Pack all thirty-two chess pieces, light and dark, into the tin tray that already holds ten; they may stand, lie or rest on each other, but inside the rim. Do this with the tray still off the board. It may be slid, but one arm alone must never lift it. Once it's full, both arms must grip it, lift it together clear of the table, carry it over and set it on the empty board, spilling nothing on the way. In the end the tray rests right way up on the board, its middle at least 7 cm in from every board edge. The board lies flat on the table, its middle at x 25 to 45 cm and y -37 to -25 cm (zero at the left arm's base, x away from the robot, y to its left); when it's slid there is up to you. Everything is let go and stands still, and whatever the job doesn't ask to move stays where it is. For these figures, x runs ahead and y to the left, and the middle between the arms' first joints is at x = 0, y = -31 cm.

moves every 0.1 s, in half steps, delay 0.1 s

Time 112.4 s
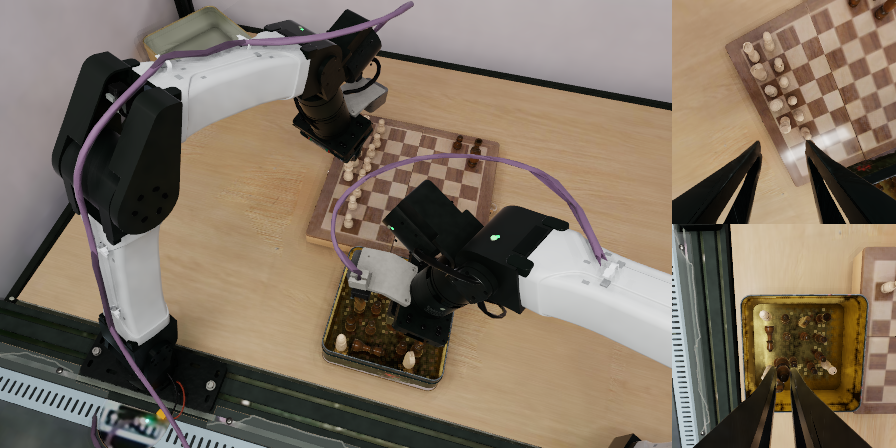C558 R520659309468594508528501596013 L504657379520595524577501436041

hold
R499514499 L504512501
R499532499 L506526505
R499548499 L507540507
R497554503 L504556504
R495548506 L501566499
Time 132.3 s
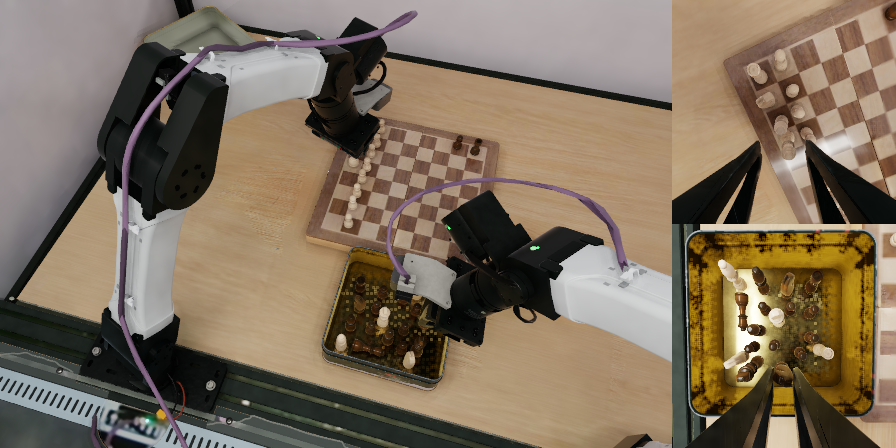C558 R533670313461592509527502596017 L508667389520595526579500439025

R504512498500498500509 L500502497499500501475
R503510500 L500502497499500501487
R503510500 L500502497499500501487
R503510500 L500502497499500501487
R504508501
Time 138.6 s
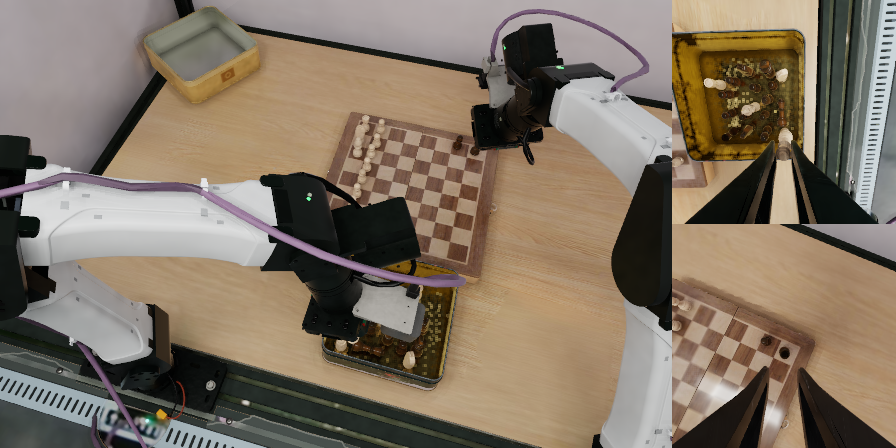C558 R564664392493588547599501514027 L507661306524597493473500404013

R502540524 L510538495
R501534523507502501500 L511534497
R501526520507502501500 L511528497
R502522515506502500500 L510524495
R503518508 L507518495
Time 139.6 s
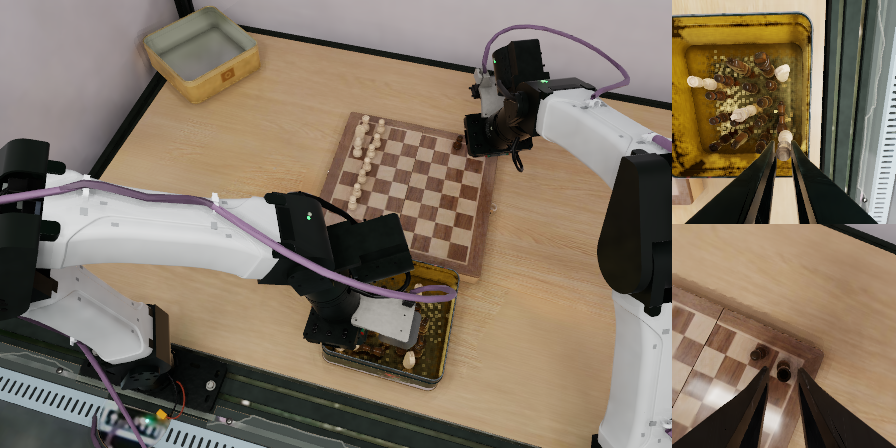C558 R563670395493587548599500514027 L508666306527596494473501404013

R503508503 L500512494497502506490
R503508503 L500512494
R501508501 L500510494
R503508500 L501510496
R503508497 L501508496
R503508497 L501504499
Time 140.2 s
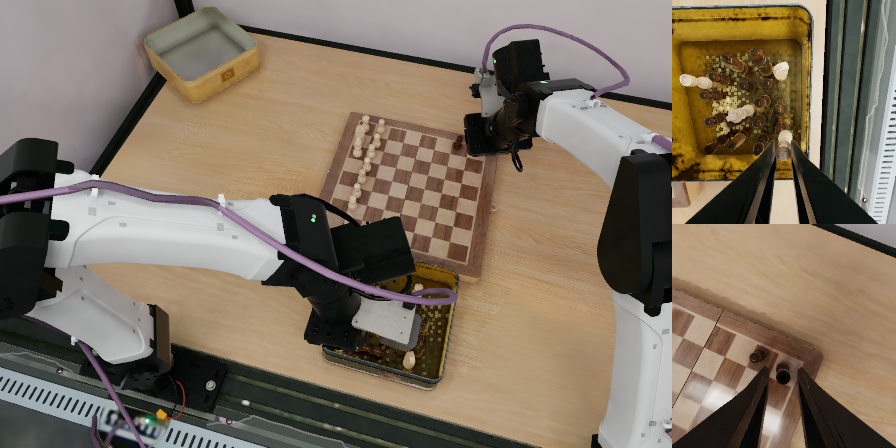C558 R563670396493587549599500514027 L508667306524597493473500404013

R503506497
R503506497
R501506496
R501506496
R501508496
R501506496
R501506496
R501506496
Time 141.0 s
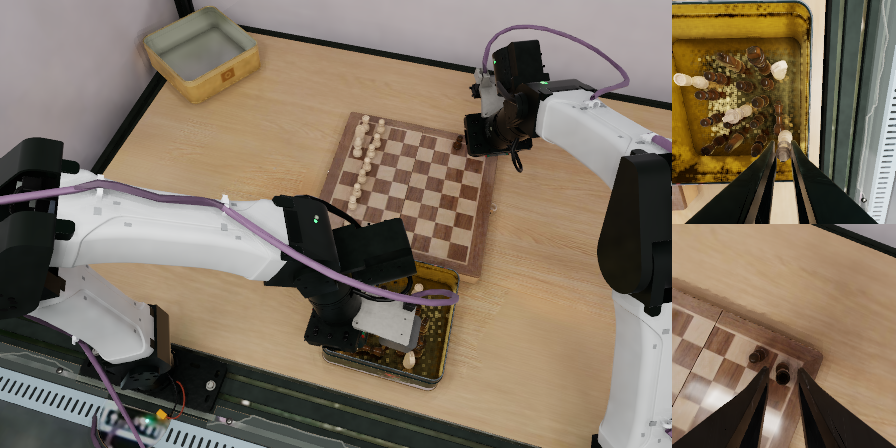C558 R564671396493587549599500514027 L508668305524597492473499404013

R501506496
R501506496
R500506497
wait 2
L503496500
R500500500500500500473 L503496500501500499514
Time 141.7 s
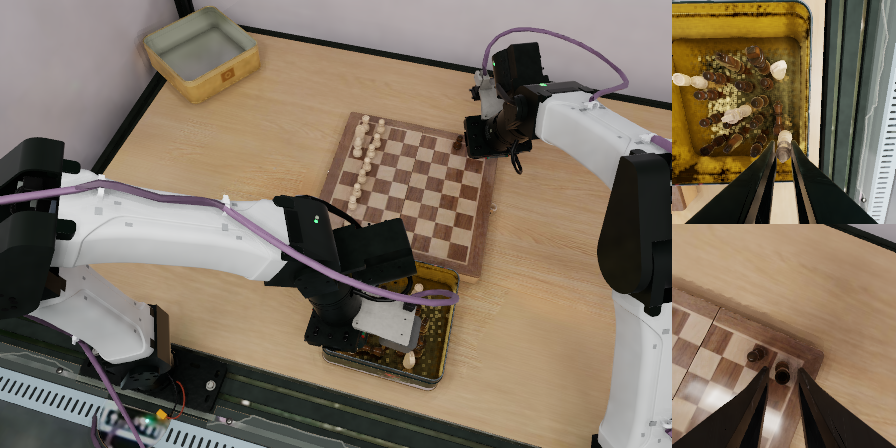C558 R564671395493587549599500513020 L508668305524597492473499404013

R500500500500500500473 L503498500500500500510
R500500500500500500487 L501498501500500500509
R500500500500500500489
R500500500500500500489 L503496500
R500500500500500500489 L503496500
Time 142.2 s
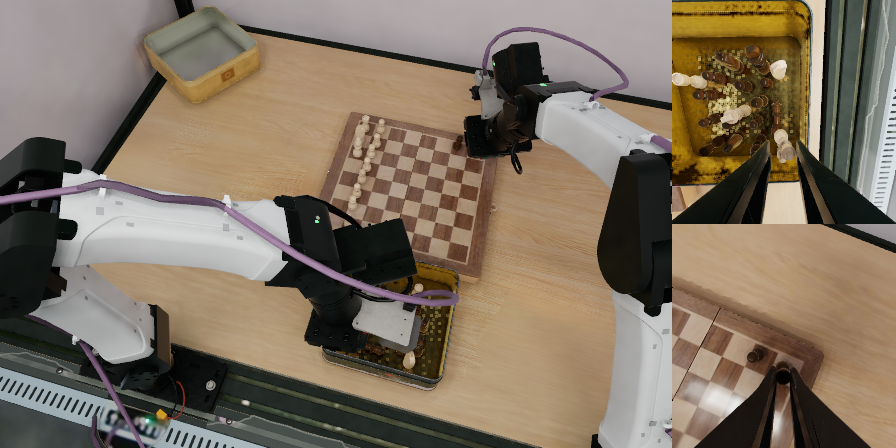C558 R564671395493587549599500513012 L508668305524597492473499404023

R500480497 L503480500
R501460493 L503462503
R501426479 L499436518
R499392466 L493418534
R493382425500482500490 L480430574500488500500
R483372394503464500490 L470448609500478500500
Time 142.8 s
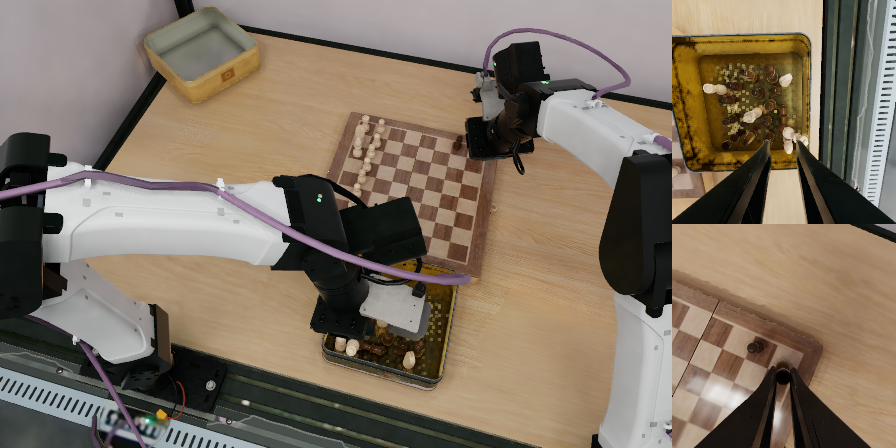C558 R564666390493589546599500515012 L510657312527596493476500403023

R474394364504440498490 L461472630500456500500
R467426347500422497490 L463484634501440499500
R456460345497410497490 L471490634501428496500
R449478346494404497490 L478494638503418494500
R435480350494402497490 L489494650504410493500
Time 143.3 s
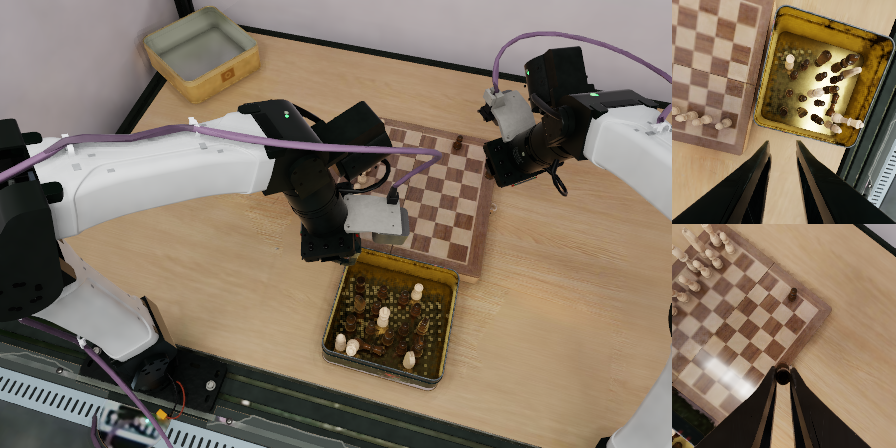C558 R561657363479590538586499551012 L503655338528596503516499401023

R419476352496400499490 L498492659508406491500
R405474352496398499490 L506490661510404490500
R392478348494396500490 L510490662510402490500
R398486357493404502490 L515488664510406490500
R411492363493416502490 L515486666511412491500
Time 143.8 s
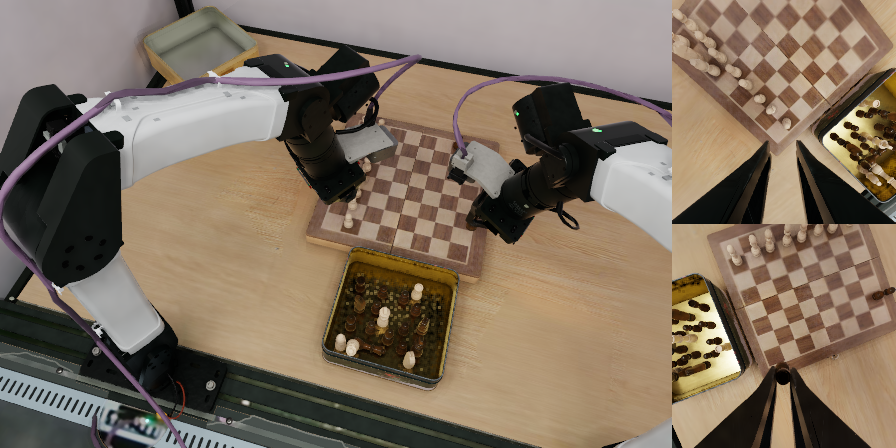C558 R546656339466592519547499588012 L506655365525595519564499423023

R434506389494442503490 L512488655508436494500
R450518410496462504490 L507492643508458497500
R468518440497478506490 L502500616507476498500
R476512467502486507490 L495510591504486501500
R480496487505490510490 L492516555502492504500
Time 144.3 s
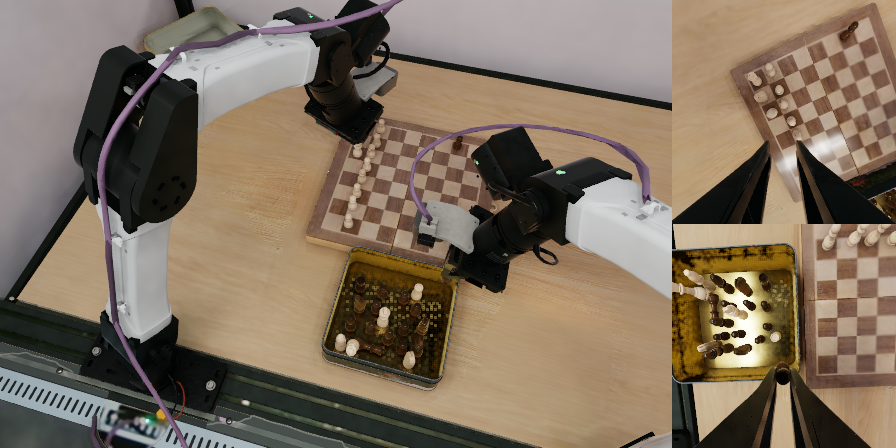C558 R540663327465593509531503595012 L509656388524593527578498438023

R481486491505492510490 L493516534502494504500
R481482491503492508490 L491508519503496506500
R481480488503492508490 L491500513504496504500
R483480487502490507490 L491496513506496503500
R484480485502490507490 L491496513506498503500
